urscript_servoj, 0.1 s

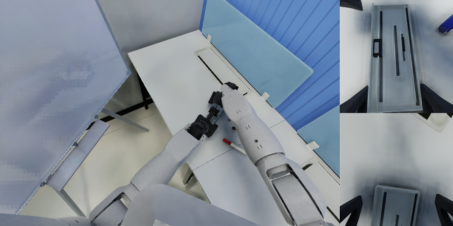R joints -36 -5 46 54 -80 -41 -55, 700 0 35, 34 -3 -94, -11 -99 -1, 89. L joints -1 5 -21 -86 5 38 -3, 574 36 17, 68 -22 -70, -32 -95 0, 61. Torso joints -206. Base. Head 22 60. Camera 132 80 817, 46 18 -87, 37 -93 0
servoj([-0.6314, -0.0862, 0.8040, 0.9382, -1.4009, -0.7139, -0.9534]) # right
rq_move(3) # right
servoj([-0.0226, 0.0790, -0.3652, -1.5030, 0.0939, 0.6564, -0.0481]) # left
rq_move(83) # left
set_torso([-0.206])
set_base([0.000, 0.000, 0.0000])
set_head([0.3883, 1.0486])

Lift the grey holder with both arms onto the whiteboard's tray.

servoj([-0.6353, -0.0893, 0.8303, 0.9255, -1.4103, -0.6955, -0.9430]) # right
servoj([-0.0229, 0.0818, -0.3647, -1.5066, 0.0923, 0.6595, -0.0490]) # left
rq_move(200) # left
set_base([0.000, 0.000, -0.0006])
